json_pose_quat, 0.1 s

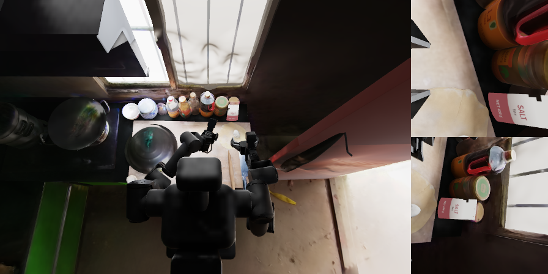R 359 -227 260, 80 12 -58, 14 -99 0, 107. L 434 -63 79, 53 -19 -82, -33 -94 1, 52. Camera -3 -21 1403, 30 0 -95, 1 -100 0
{"right": {"position": [0.359, -0.227, 0.260], "rotation": [0.035, -0.887, -0.063, -0.456], "gripper": 0.107}, "left": {"position": [0.434, -0.063, 0.079], "rotation": [0.054, 0.941, -0.161, 0.292], "gripper": 0.052}}

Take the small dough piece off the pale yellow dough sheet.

{"left": {"position": [0.441, -0.081, 0.071], "rotation": [0.049, 0.940, -0.167, 0.293], "gripper": 0.048}}
